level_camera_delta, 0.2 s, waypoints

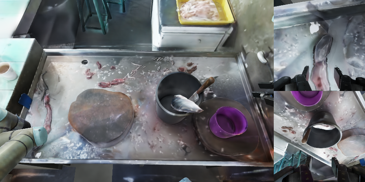R 406 487 262, -45 77 45, -70 0 -71, 43. L -562 936 224, 0 100 1, -98 0 20, 53. Camera 1015, 0 88 47, 100 0 0

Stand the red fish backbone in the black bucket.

R500500500500500500501 L500523499500500500499
